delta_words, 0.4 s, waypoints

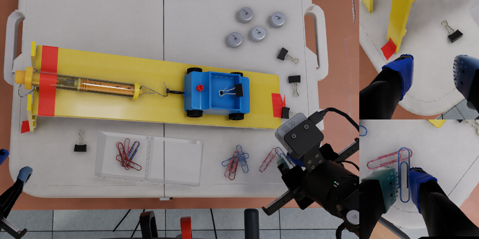R 155 603 29, -25 91 34, 82 1 58, 9. L -252 544 20, 42 68 61, 82 0 -57, 37. Camera 638, -2 99 16, 100 2 0

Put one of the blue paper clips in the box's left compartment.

R left 8 up 43 tipaway 0 close 3 L right 0 open 1
